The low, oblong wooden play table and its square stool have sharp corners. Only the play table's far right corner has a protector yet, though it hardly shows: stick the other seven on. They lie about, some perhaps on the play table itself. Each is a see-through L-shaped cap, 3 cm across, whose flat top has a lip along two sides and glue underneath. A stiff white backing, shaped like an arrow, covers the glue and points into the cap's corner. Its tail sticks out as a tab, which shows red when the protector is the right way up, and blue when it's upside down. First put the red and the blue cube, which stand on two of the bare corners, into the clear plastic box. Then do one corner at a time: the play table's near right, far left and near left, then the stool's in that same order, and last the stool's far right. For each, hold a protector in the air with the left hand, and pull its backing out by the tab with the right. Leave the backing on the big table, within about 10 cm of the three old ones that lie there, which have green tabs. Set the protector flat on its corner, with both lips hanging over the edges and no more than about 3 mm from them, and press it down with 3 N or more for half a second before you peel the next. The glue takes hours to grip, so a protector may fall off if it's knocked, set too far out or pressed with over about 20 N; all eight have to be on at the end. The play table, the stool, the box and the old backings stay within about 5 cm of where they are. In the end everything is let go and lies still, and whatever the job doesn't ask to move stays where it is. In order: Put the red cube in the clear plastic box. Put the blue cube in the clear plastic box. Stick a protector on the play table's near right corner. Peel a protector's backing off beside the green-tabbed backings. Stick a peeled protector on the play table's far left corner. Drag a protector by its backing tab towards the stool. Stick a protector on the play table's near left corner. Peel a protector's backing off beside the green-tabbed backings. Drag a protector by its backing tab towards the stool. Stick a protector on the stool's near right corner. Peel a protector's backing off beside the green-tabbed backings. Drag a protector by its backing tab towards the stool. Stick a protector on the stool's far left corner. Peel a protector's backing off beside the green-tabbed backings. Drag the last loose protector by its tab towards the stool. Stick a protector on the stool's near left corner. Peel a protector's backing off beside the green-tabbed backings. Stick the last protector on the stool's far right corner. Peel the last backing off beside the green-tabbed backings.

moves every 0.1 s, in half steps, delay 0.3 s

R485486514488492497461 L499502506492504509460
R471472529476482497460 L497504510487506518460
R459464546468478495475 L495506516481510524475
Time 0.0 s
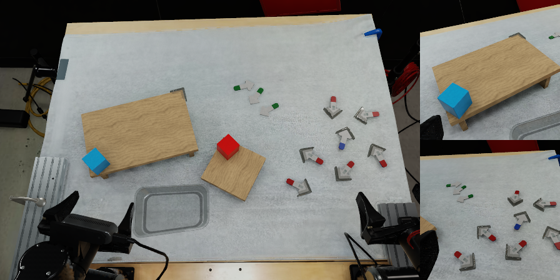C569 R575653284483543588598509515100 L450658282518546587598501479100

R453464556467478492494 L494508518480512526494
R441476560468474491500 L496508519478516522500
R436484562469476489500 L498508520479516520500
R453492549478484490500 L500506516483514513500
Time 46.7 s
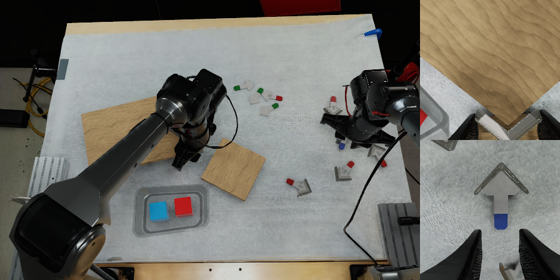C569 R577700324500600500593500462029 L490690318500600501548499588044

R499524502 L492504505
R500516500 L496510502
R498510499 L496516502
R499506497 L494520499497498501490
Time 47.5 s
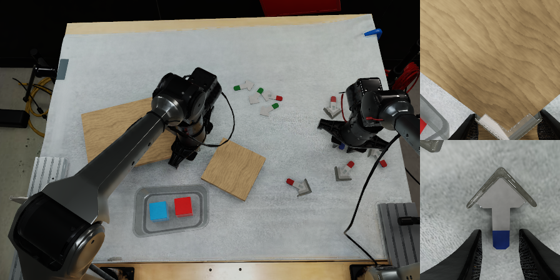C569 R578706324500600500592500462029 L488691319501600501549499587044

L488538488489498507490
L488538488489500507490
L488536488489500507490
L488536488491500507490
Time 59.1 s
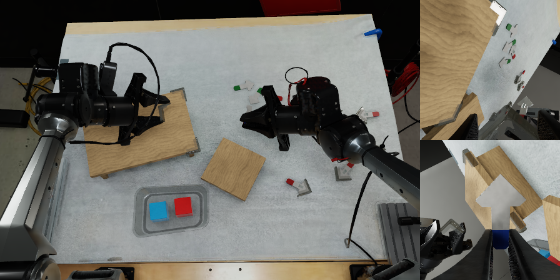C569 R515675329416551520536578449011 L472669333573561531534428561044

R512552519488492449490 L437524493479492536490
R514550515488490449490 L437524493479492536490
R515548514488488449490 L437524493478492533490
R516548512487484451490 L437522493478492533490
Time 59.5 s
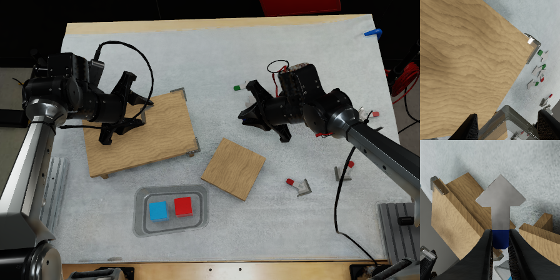C569 R515682334432572515557564448011 L461673333558577527543443570044

R516546512487482451490 L437522493478492533490
R515544509486480452490 L437522493477490535490
R517544507486478452490 L435522492479490536490
R518542506485476454490 L436520490478490533490
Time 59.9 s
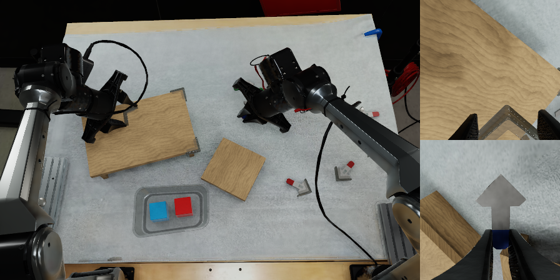C569 R516689337452587506575545451011 L451676334540589521549460578044

R517538503485476459490 L443518490480490530490
R517530499487482467490 L458514489484492523490
R515526497488484472490 L466510491486494520490
R515526497490486473490 L470508492486494515490
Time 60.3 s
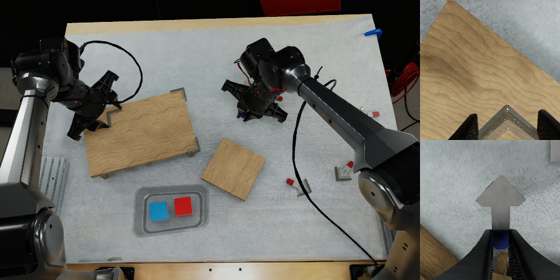C569 R516695340473596495589523460011 L441680334520597513552478583044

R515524497491488476490 L470508492487494513490
R515520495493492480490 L478506490489494510490
R512518495495494485490 L483506490490496508490
R511518497496498491490 L486504489493496508490
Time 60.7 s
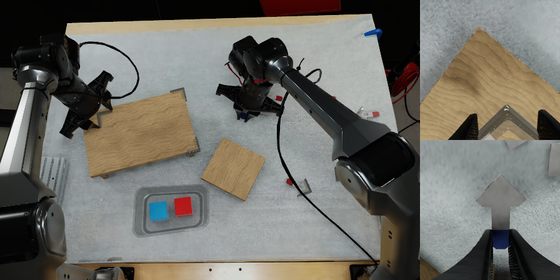C569 R517699341486598488594509468011 L435681334509599507551489585044

R511520497498498492490 L485504491493496508490
R511522497498500492490 L483504490490494508490
R511520497498500492490 L485504491491496507490
R511516497499500495490 L490504489494496503490
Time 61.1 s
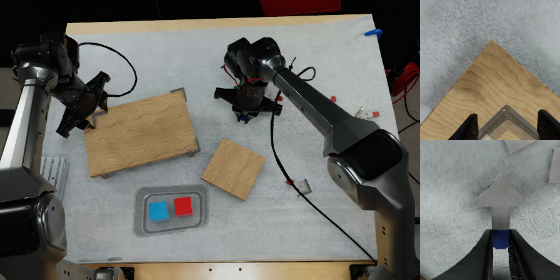C569 R517701341491599485596504472011 L433682334504600505551494586044

R508510498 L495502488
R508508498 L499500490
R509508496 L499500490
R509508496499502495490 L499500490
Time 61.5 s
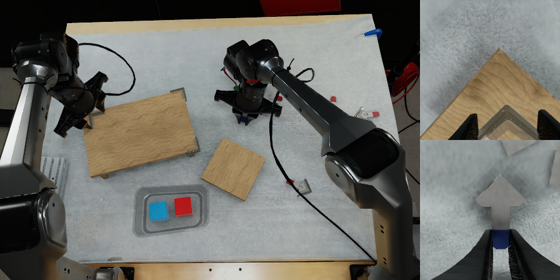C569 R517703340493599484596503473011 L431683334501600503550497587044

R508506498 L499500490
R505504499 L499500495
R505502499
R504502498
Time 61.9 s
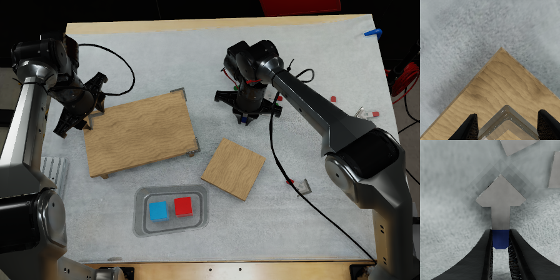C569 R518704340493599485596502473011 L431683334501600502549498587044

hold
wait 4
R500500500500500500519 L476506516
R501500498500500500519 L454510531
R501498498500500500514 L435514543
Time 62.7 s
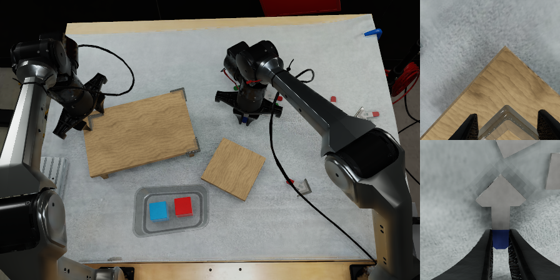C569 R518704340494599485596501472011 L430683333501600501549499587044

R500496500 L425518544
R499494502 L449512531
R517472494503502499500 L471518518
R536450486503506499500 L491526511
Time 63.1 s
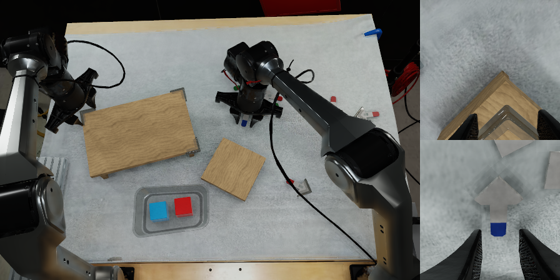C569 R518704340495599484596501472029 L423685338501600501547499588044

R545438483503506499500 L494530510
R560446482507512500500 L501524505
R572464477507514500500 L510516499
R581480473508518498500 L518510497
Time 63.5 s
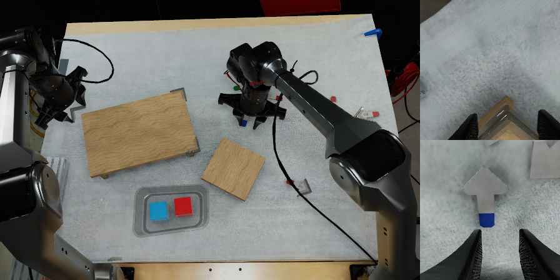C569 R521702338496599484596499472029 L417688340501600500547499588044

R557488487509512501500 L516502500
R555488489511514502500 L514496504
R562488486512514500500 L511496504
R575488479512516500500 L510496506
